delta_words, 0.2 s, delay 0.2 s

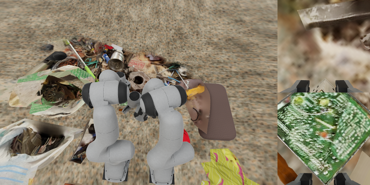R -41 1192 528, -9 98 17, 71 -6 70, 26. L -140 1189 628, -5 100 -7, 71 9 70, 31. Camera 1224, 1 88 48, 100 -1 0

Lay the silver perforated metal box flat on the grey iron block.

R left 11 down 5 away 11 tipaway 0 open 2 L right 4 down 4 near 4 tipaway 0 open 2
